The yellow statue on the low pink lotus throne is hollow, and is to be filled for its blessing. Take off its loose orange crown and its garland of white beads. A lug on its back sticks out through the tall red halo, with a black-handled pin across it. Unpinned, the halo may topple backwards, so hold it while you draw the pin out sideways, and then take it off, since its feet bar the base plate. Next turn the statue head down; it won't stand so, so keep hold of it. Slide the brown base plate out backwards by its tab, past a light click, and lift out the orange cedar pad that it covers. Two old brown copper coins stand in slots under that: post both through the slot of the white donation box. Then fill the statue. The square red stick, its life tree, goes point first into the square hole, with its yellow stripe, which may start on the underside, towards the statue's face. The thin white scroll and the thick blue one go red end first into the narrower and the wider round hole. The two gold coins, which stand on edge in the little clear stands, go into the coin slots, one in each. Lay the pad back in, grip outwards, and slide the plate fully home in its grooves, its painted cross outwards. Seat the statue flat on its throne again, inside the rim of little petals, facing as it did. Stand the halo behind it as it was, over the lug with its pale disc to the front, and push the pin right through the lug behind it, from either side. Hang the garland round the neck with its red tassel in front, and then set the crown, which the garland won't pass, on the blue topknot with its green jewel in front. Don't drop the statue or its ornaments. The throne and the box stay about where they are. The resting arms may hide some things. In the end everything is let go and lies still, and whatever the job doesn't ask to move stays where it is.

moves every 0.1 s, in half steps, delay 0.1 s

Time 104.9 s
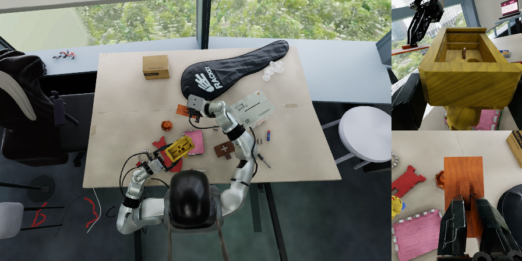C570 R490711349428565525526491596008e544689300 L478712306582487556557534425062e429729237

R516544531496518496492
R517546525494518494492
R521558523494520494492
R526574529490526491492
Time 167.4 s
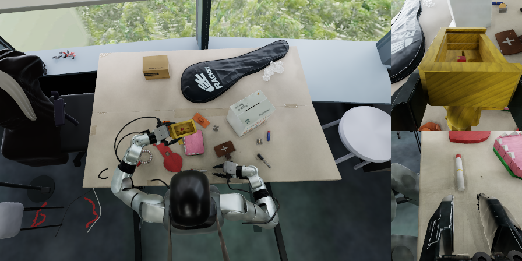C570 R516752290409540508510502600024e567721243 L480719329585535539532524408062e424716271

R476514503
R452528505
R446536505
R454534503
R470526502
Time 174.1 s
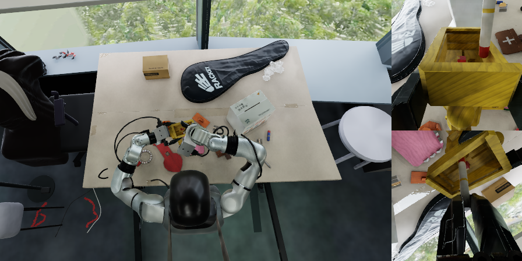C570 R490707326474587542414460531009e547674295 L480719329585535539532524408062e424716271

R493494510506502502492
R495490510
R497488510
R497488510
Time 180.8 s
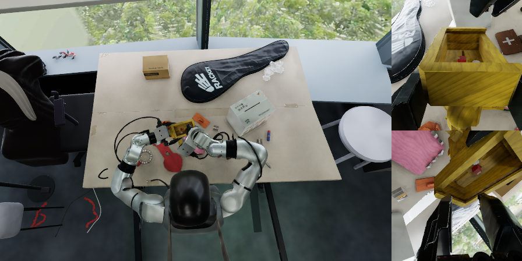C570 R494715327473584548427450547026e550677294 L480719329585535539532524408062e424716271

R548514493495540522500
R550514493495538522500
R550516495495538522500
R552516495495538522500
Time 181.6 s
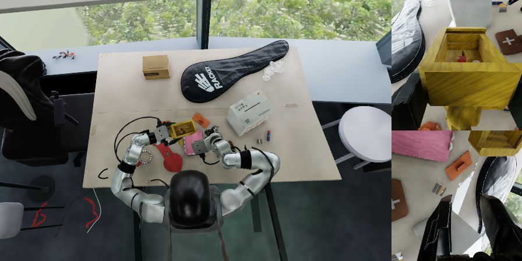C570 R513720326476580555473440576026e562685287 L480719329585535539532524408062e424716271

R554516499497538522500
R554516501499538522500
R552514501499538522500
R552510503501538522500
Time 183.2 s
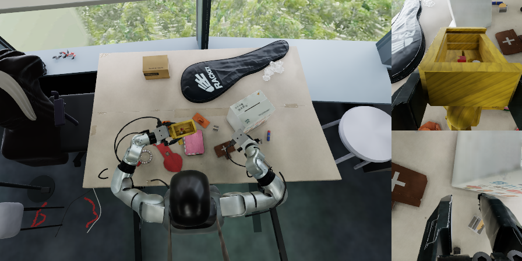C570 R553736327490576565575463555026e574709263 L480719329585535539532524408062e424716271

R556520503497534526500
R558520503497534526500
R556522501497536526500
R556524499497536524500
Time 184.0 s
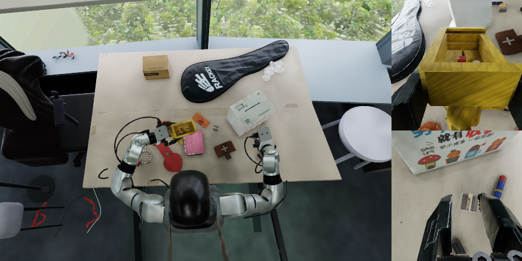C570 R574743328495576565598493516026e572715260 L480719329585535539532524408062e424716271

R554520499494534528500
R532514498497520518500
R526512497497518518500
R524508499497516516500
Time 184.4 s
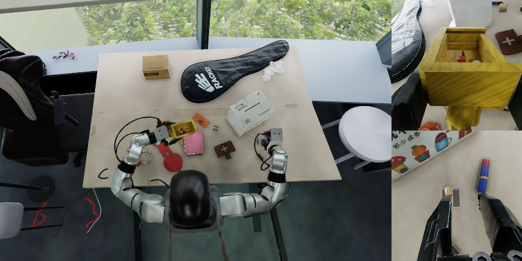C570 R582746327497577564600505499026e572714261 L480719329585535539532524408062e424716271

R528510498497518518500
R518508497497510510500
R516504499498508508500
R514500501498508506500
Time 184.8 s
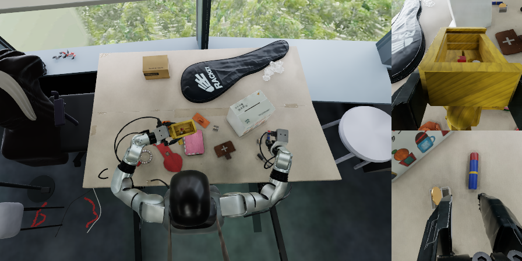C570 R586748327496578563598515488026e572714262 L480719329585535539532524408062e424716271

R514502501498508508500
R514504499498508506500e506484502
R516502497498508506500e508482500
R510502499498506508500
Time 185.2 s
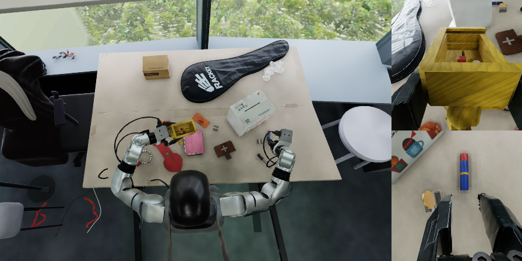C570 R590748327497578562596519481026e572713263 L480719329585535539532524408062e424716271

R506506498498504506500
hold
hold
R496496502
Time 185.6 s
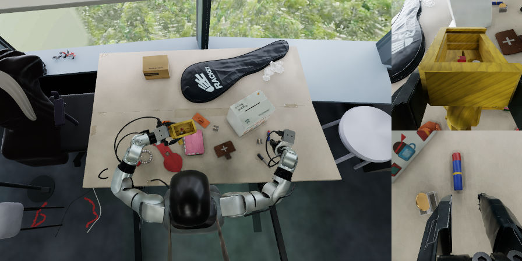C570 R591749327496579562595522477026e572711264 L480719329585535539532524408062e424716271

R496496502
R496498502
R498498502
hold
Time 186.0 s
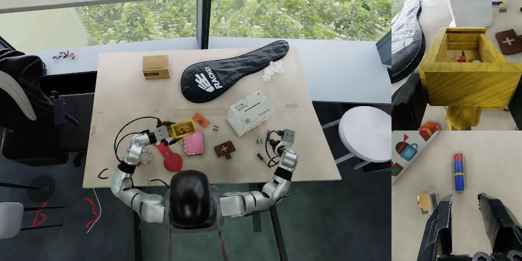C570 R590748327496579562595522479026e572711264 L480719329585535539532524408062e424716271

hold
hold
R497524514
R492550528
R494558530
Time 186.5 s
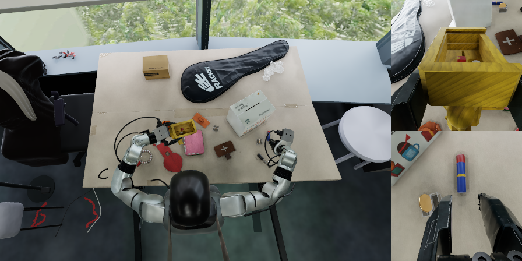C570 R589752331494578563595523480026e571712266 L480719329585535539532524408062e424716271

R499554522
R503540514
R501532510
R502518504
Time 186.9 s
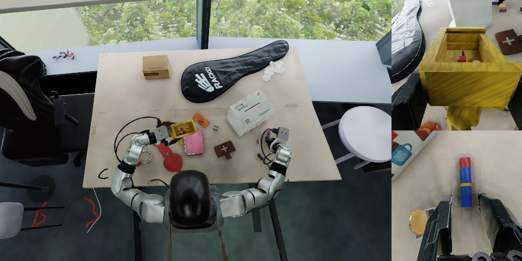C570 R589758333495578562595522479026e569714269 L480719329585535539532524408062e424716271

R500510502
R498506500
R498506500
R498506500498498500473
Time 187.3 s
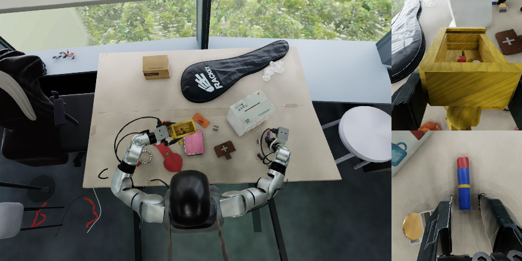C570 R589759333496578562595522480020e569715270 L480719329585535539532524408062e424716271

R498506500498498500473
R498504500498500500486
R498504498498500500489
R498502498498500502489
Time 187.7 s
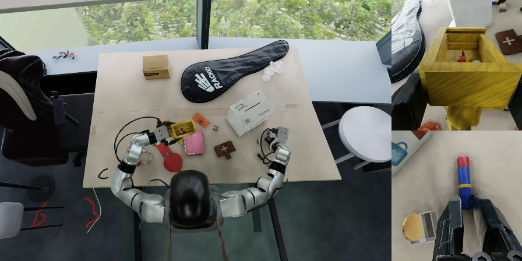C570 R589759334495578562596522480012e569714270 L480719329585535539532524408062e424716271

R498502498498500502489
R500486498
R500468496
R500436498
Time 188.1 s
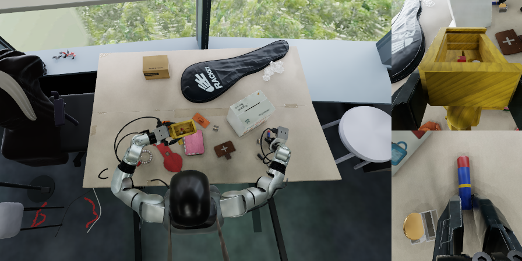C570 R589759332495580560595521479012e570713270 L480719329585535539532524408062e424716271

R500410506
R498434506
R494466506
R498488504
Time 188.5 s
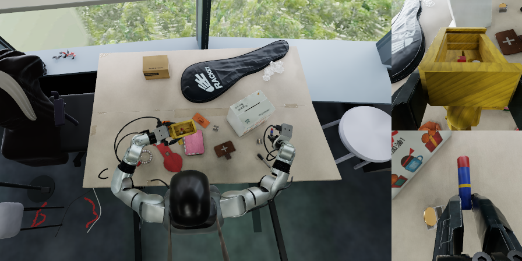C570 R589749332495580560595521479012e571709270 L480719329585535539532524408062e424716271

R500488506
R500488506
R500488506
R502490506
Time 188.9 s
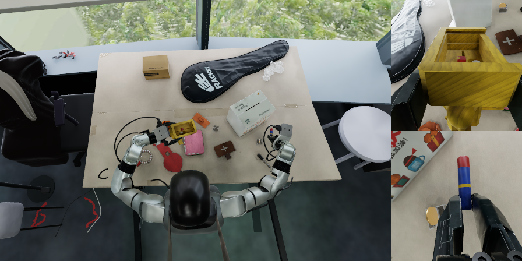C570 R589748333495579561595522480012e571709270 L480719329585535539532524408062e424716271

R502496502
hold
hold
hold
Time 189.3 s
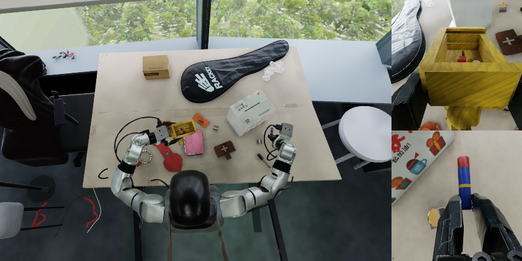C570 R589747333495579561595522480012e571710268 L480719329585535539532524408062e424716271

R486490493513492491490
R473480488523484481490
R464462490533478476490
R462448498539476474490
R466452494537476474490
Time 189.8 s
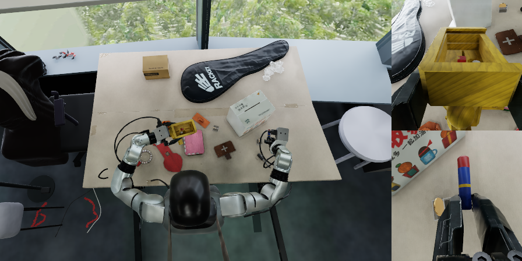C570 R584745330497571570599512493012e571715259 L480719329585535539532524408062e424716271

R468454492538478472490
R472454490536478472490
R475454489536480470490
R477456489536480470490
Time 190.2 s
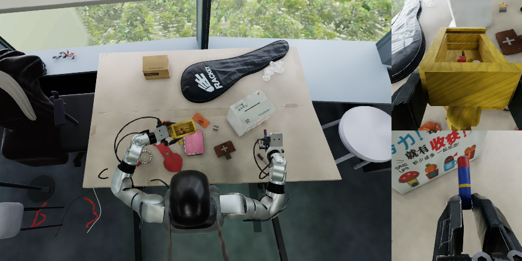C570 R578739327496556583600497508012e570719249 L480719329585535539532524408062e424716271

R477458487536480470490
R479456489534480468490
R479458487534480466490
R479460487532482466490
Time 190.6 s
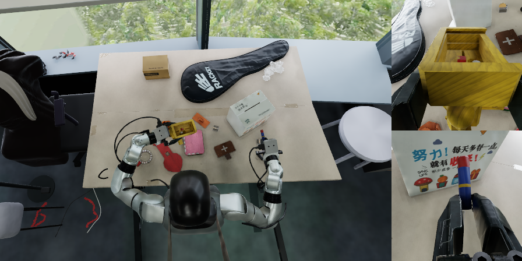C570 R573731325492538592595475518012e567721239 L480719329585535539532524408062e424716271

R479462485530482466490
R477466485528482465490
R475470483528482465490
R475470485526482465490
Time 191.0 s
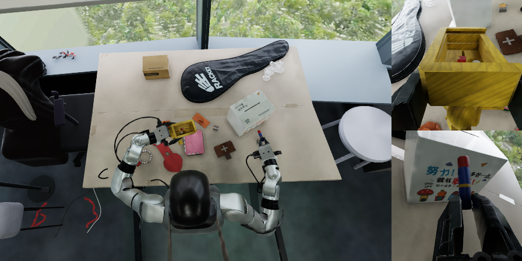C570 R570725323489524596587456521012e564721234 L480719329585535539532524408062e424716271

R475472485526482463490
R473474484524482463490
R475478485524482463490
R475480485522484463490
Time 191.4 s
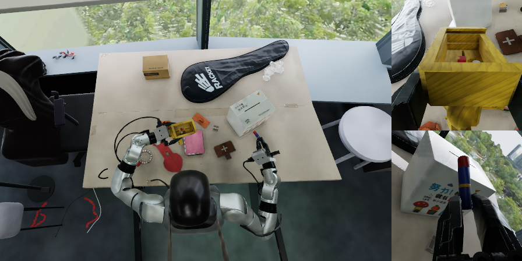C570 R565719322481511598572434521012e562722232 L480719329585535539532524408062e424716271

R475480485522486465490
R473482486520486465490
R475482489520486463490
R475482489520486463490
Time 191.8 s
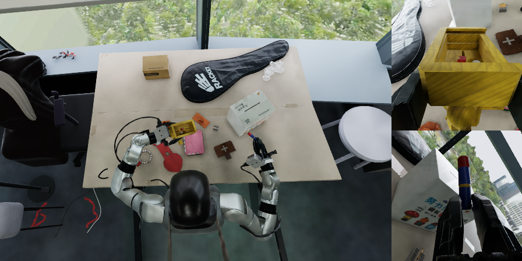C570 R559714320472502596554418518012e562722231 L480719329585535539532524408062e424716271

R475480489520488461490
R472480492520488461490
R470482494520488461490
R466482494518488461490
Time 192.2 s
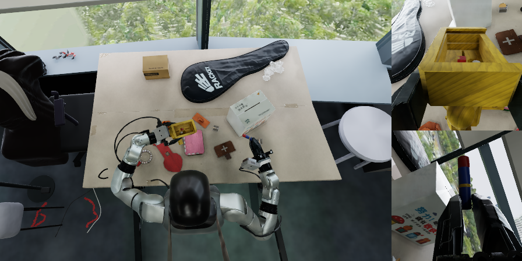C570 R553710319463498593531406510012e562722232 L480719329585535539532524408062e424716271

R466484494518488461490
R462484496518488461490
R462486498518488461490
R460486500516488459490
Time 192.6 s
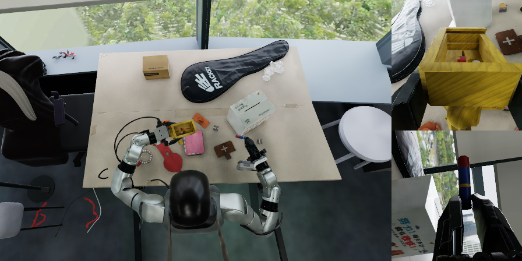C570 R546706319455497589507400500012e564722235 L480719329585535539532524408062e424716271

R458488502516488459490
R456490502516490461490
R456492504516490461490
R454494505514490461490
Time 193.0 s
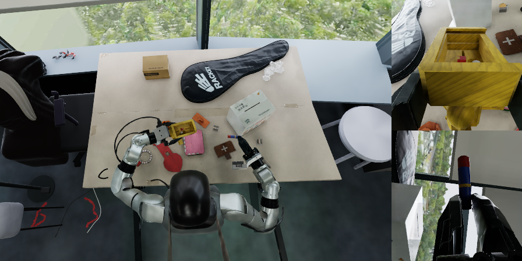C570 R538703319447500585482402489012e566721239 L480719329585535539532524408062e424716271

R452496507514490461490
R449500509512490461490
R447502511512492461490
R445504513512492461490
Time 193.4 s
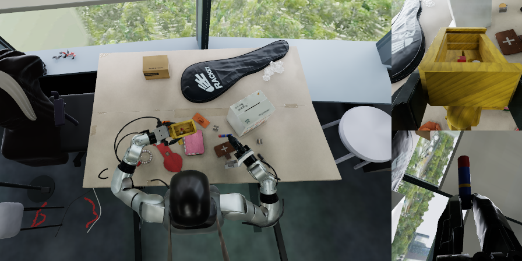C570 R528702320440506580459412476012e569720246 L480719329585535539532524408062e424716271

R445504515512492463490
R443506517510492460490
R441508519510492460490
R437510521510492462490e500484576
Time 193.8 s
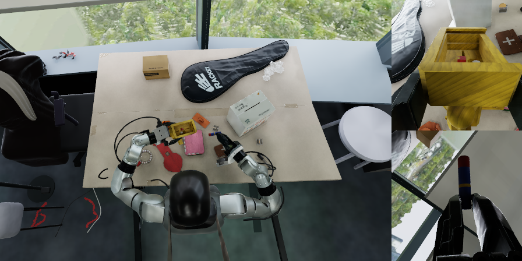C570 R515700323437516576438431463012e571716259 L480719329585535539532524408062e424716271

R437514523510494462490e489484584
R433518524508494462490
R430524526506494458490
R430526526506494462490
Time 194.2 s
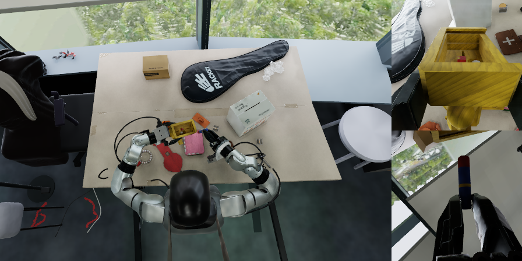C570 R503700325436522574428450452012e569712272 L480719329585535539532524408062e424716271

R440530527502496466490
R451530523500496472490
R469534518499500484490
R483538513498502494490
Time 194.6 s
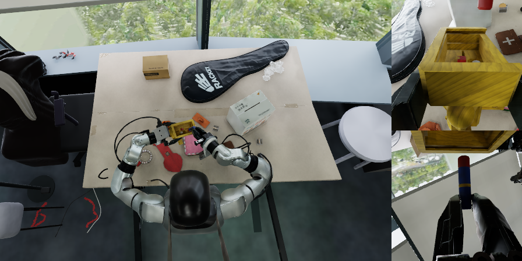C570 R493704328438531572422464448012e563709283 L480719329585535539532524408062e424716271

R489532509
R493516510
R492510508
R494510508
